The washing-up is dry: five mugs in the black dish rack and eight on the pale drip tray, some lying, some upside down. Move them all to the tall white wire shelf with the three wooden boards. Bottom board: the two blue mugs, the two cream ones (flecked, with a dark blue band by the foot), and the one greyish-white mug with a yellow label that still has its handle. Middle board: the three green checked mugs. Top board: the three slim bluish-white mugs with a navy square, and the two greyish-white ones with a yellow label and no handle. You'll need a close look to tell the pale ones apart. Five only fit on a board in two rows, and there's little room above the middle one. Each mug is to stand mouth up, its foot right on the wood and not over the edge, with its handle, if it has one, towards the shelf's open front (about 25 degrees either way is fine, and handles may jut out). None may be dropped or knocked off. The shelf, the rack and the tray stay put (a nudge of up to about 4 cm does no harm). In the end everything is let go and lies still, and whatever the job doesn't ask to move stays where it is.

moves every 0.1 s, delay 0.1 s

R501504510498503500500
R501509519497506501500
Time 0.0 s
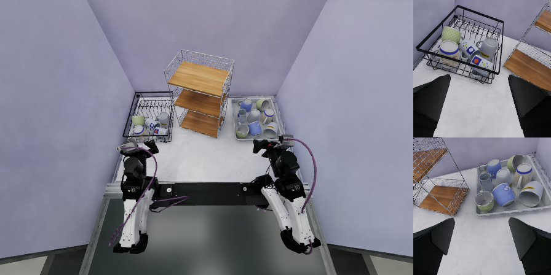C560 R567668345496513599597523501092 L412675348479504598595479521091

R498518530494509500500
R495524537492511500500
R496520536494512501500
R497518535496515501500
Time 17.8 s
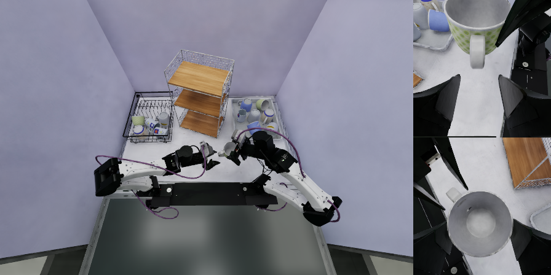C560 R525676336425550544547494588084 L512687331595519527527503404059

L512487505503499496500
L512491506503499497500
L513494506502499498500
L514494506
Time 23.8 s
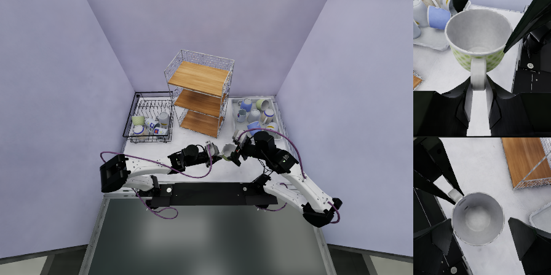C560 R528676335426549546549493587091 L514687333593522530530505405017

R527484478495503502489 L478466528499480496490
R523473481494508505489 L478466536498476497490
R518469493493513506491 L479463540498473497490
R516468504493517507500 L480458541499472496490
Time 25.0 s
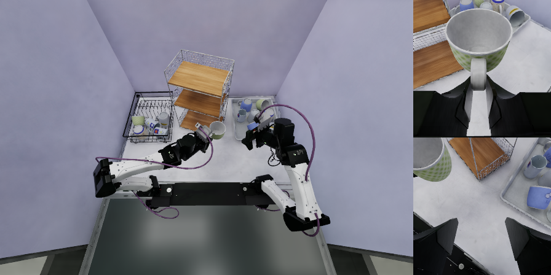C560 R547663352451552570584506554080 L500671354565523572574505433017

R506496536501510503500 L483470519501484495490
R509498543501513503500 L481470520501482495490
R506497534501510502500 L484473517501485495490
R506502536501510502500 L485474519501485495490
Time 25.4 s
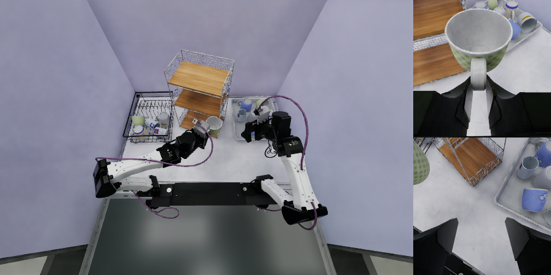C560 R548664360456552573588508547080 L497667357558522578580504440017

R506504538501511502500 L487476521501485496490
R508506543502513501500 L486475523501483496490
R508514547500514501500 L489475525501484496490
R508518548500515501500 L491478525501485497490
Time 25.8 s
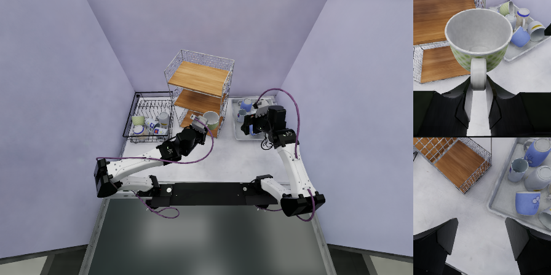C560 R550667371464554576592508538080 L494663361550521584586503449017

R507520546500515501500 L493480525501486497490
R506522545501516501500 L496484523501487497490
R506524545502516500500 L498486520500489497490
R504525544502515500500 L499486518501490497490
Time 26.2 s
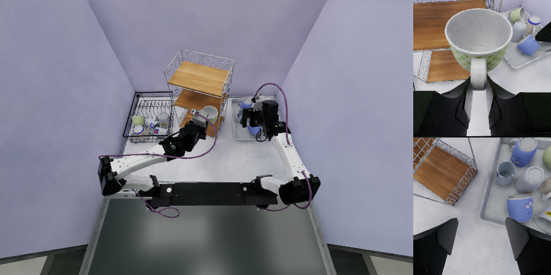C560 R553675386477555580597508522080 L494661367541521589591503458017

R502527543503515500500 L497486514501492497490
R501527542504515500500 L496486510501493497490
R501527540504515500500 L495486508501494497490
R501529539504515500500 L495485507502495497490
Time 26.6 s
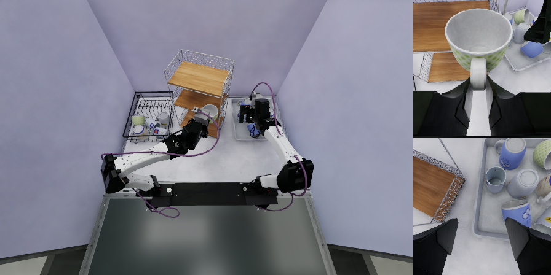C560 R554683397488556582599506510080 L495661369538522590592503460017

R501529538505515500500 L495486507502495497490
R501531537505516499500 L495488507501495497490
R501534534505516499500 L496488506501496497490
R501532530505516499500 L497492504501497498490
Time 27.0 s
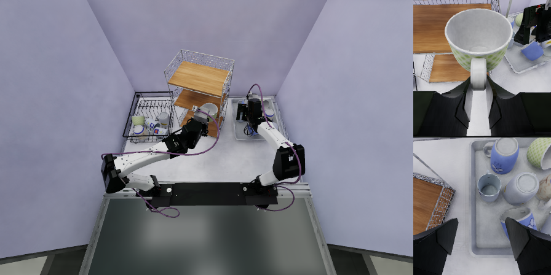C560 R555693408500555584600504497080 L494658370536521591593502462017

R502529525505514499500 L499498501
R502520517504511499500 L500502500
R502516513504510499500 L501502499
R501515510503509499500 L501502499
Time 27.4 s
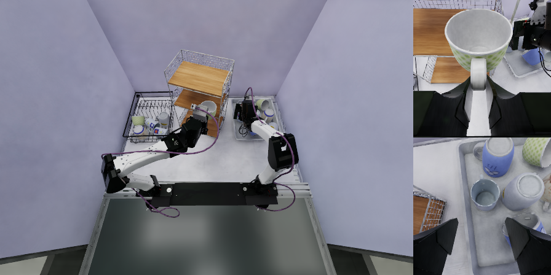C560 R556702415512552584599502484080 L494656371534519592594501465017

R500516508502508499500 L501502499
R500518506501507499500 L501502499
R499515505500506500500 L501502499
R499512504500505500500 L501502499
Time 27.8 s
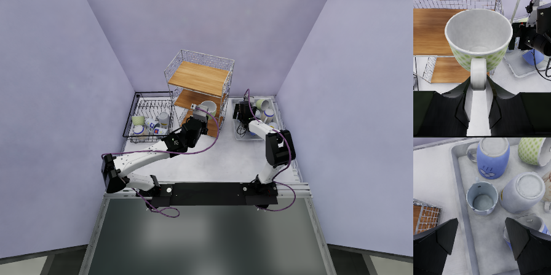C560 R556706418518551584598501478080 L494656371534519592594501465017

R498512502500504500500 L501502499
R497511502500503499500 L501502499
R497511503500503499500 L501502499
R497509502 L501502499
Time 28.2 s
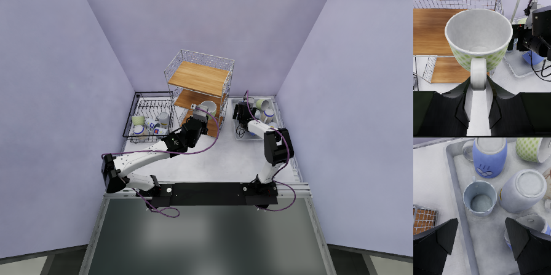C560 R557709418521551583597501475080 L494656371534519592594501465017

R497507501 L501502499
R496504500 L501502499
R496502500
R496502500
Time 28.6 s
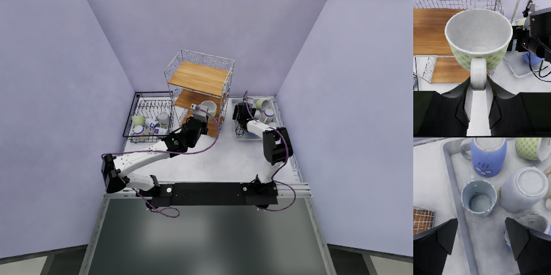C560 R557710419522552583597500474080 L494656371534519592594501465017

R496502500
R496502500
R498503500
hold
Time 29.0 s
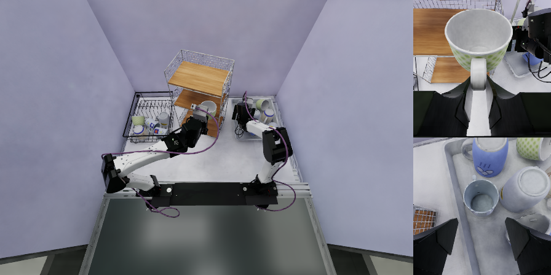C560 R556710419522551583597500474080 L494656371534519592594501465017

hold
hold
hold
R503504510501504500500 L504501509501501499490
R506509520501507500500 L508500518502501498490
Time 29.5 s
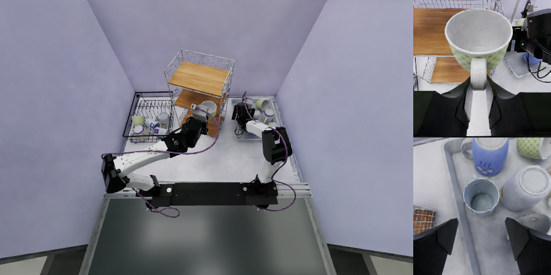C560 R556711419523551583596500474080 L494657371534520592594501465017

R507515528501508500500 L511501525503501498490
R508515531502508501500 L511500530504500497490
R509514527503506501500 L512494532504500497490
R510513523503504501500 L513486533505501496490
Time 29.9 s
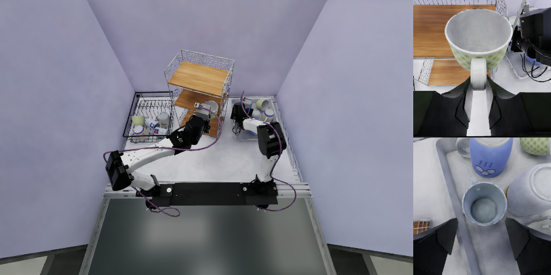C560 R556720426528553580595499468080 L496663378534522591594502465017

R511512519503503501500 L514482534505501495490
R510511516 L514476535506501494490
R507503512 L511474525506501494490
R504496510 L510479522506501495490
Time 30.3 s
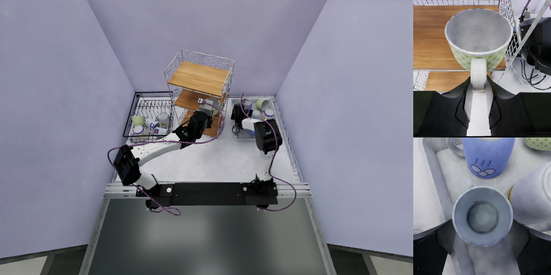C560 R558726428530553579594499466080 L499666386534523591594502465017

R502491509 L508483518506501495490
R502491507 L507485518506500495490
R503492507 L505489515505500496490
R503492506 L503492510504500497490
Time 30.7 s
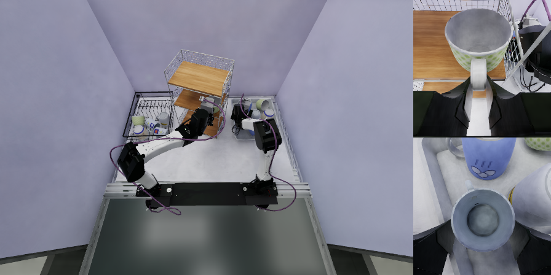C560 R558726429530552580594499466080 L501666391535520592594500465017

R503493505 L502494507504500498490
R502495504 L500497505503500499490
R500498501 L499497505503500499490
L499500504
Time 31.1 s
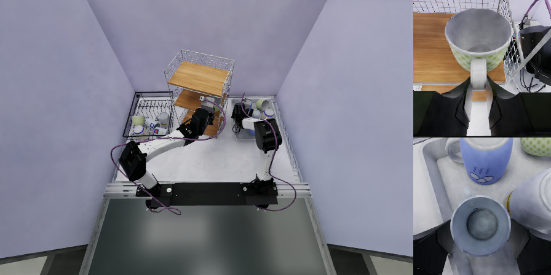C560 R560724431530551581593500464080 L502667392535519592593499464017

R498500500 L498503504
R498500500 L498505504501500501490
R498500500499499500460 L498504503
R498500500499499500460 L498504503
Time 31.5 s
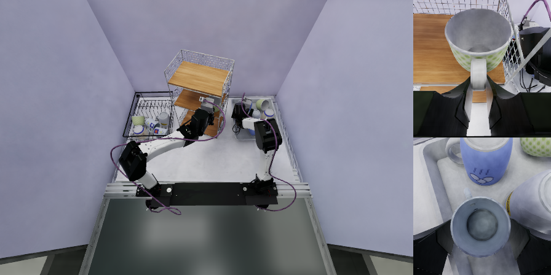C560 R559724431530551581594501465075 L502667392535517592593499464017

R499500500499499500460 L497504503
R500500500499499500460 L497504503
R500500500499499500460 L497504503
R499500500499499500460 L498504503
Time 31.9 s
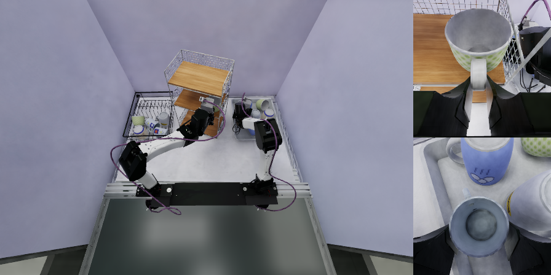C560 R559724431530551581594501465063 L502667392536517592593499464017

L498504502
L498504502
L499504501
L499503500
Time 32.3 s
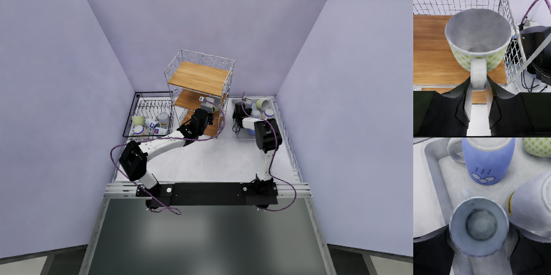C560 R559724431529552580594500466063 L502667393536517592593500464017

L499503500
L499504500
L499503500
L499503500
L499503499
L499503500
L499503500
L499503500
L499503500
L499503500
L499503500
L500503499
L499503500
L499503500
L500503499
L499503500
L499503500
L499503500
L500503499
L500503500
L499503500
L499503500500499500514
L500503500500499500514
L500503500500499500513
L501495500
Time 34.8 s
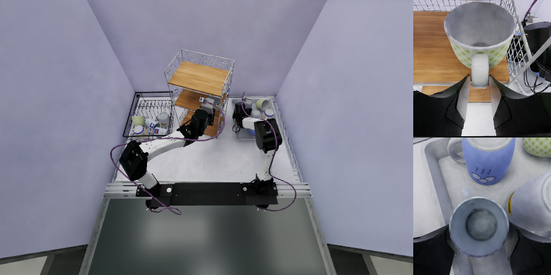C560 R559724431529552580594500466063 L501669393535518592593501464029

L502493500
L502493500
L502493500
R500489498499500499490 L499492492
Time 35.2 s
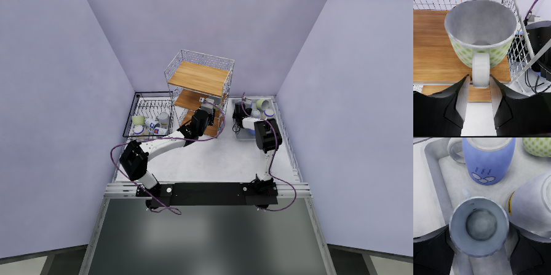C560 R559724431529552580594500466063 L501669393534518592594501465030

R500478496498500499490 L496492485501500499500
R498465495496496499490 L493491475501502499500
R498451493497493499490 L490489467501504499500
R492441491498485499490 L493489462501511498500
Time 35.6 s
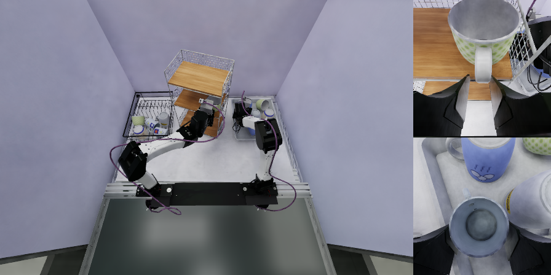C560 R559724429529556577594497467063 L499670390533519592594502466030

R486434490500479499490 L497485463503516497500
R481436485501475500490 L501489462503521496500
R478443481500473500490 L506494459503524497500
R475452474500472501490 L510497457504526496500
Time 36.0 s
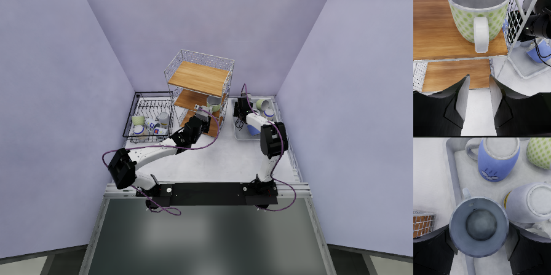C560 R556710425515560578599495485063 L496672380542521588590502457030

R474458469500471501490 L511496456505527496500
R481468476501478501490 L512489466505522495500
R481474470502478502490 L513487466506522494500
R481481465501478502490 L513487465506523494500
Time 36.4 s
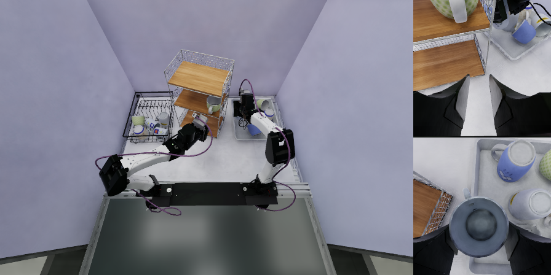C560 R549697418494561579599497510063 L496676370559522578580501439030

R484489468500481501490 L511490469505520495500
R483484466501480502490 L510491465505521495520
R481480465503478503490 L512489464506522494520
R484484469502481503490 L510491467506520495515
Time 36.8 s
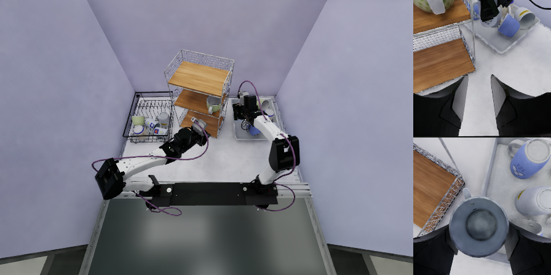C560 R546695409482563576597498526063 L497678363569522569571501429042

R483483465503479503490 L510491465506521494500
R482483463503477503490 L510490463506522494500
R484489467502480503490 L509490467506520494500
R483488463502479503490 L510490465506521494500
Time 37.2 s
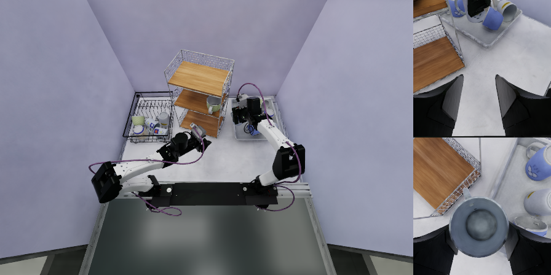C560 R542691399467562571590499543063 L498682355579521558560500420050

R482487461503477504490 L511489464506522493500
R484492466503480504490 L510490468506520494500
R483491461503478504490 L511490468506520494500
R481490459503477505490 L513488468506520494500
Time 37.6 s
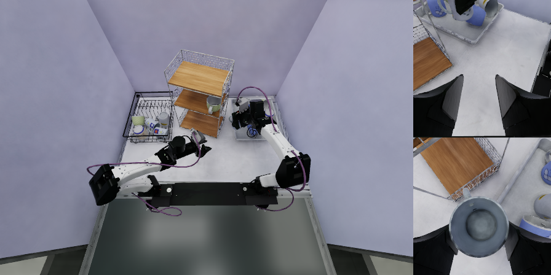C560 R539687389454561565582501558063 L499684348586520546547500412050

R483493464502480504490 L512487472506517494500
R482493460502478505490 L512488474505516494500
R480493458503477505490 L512487477506515494500
R482497462502479505490 L510487481505513494500
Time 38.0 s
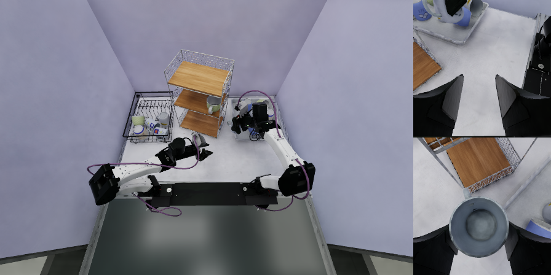C560 R536684380442558557571501571063 L501685342591519536537500407050

R481496458502478506490 L509490483505512495500
R479495455503476506490 L509492486504511496500
R481498460502479506490 L508494488504510497500
R479497455502477506490 L506494490503508497500
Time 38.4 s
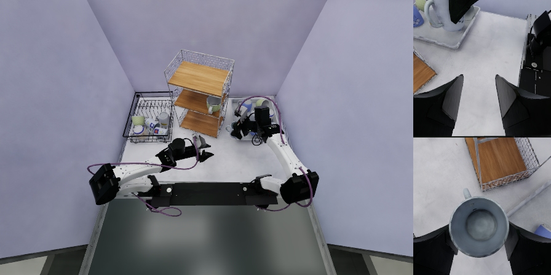C560 R533682370432555548558501581063 L503685340594517530530500405050

R477497453502475507490 L505491491504507497500
R479499458501477506490 L504489492504506496500
R480499458501478506490 L504489493504505496500
R482499462501480506490 L504490493504505496500
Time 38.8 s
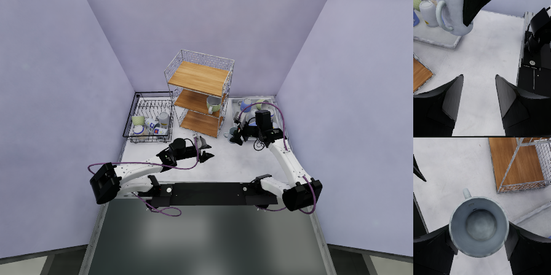C560 R529680360423552537543500590063 L503685339595517527528500404050

R483500463501481506490 L503491494503504497500
R486501469500484505490 L502493495502503498500
R487502473499485505490 L501496497
R488502476499487505490 L500497498
